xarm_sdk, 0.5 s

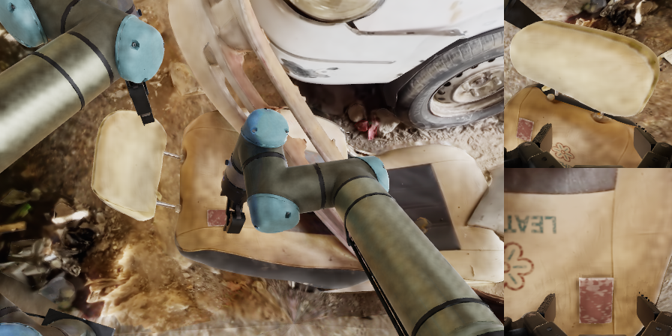R 384 78 464, -22 22 -95, -93 -36 13, 88. L 506 284 636, -20 -8 -98, 79 57 -21, 87. Camera 140 -53 1259, 42 12 -90, 27 -96 0
right.set_servo_cartesian([383.7, 77.7, 464.5, 172.2, 16.4, -71.1])
right.set_gripper_position(850)
left.set_servo_cartesian([506.1, 283.5, 635.7, -168.0, -2.8, 125.4])
left.set_gripper_position(845)

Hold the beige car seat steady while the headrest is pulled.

right.set_servo_cartesian([383.7, 77.7, 464.4, 172.2, 16.5, -71.1])
left.set_servo_cartesian([536.4, 245.4, 533.5, -151.4, -0.9, 106.6])
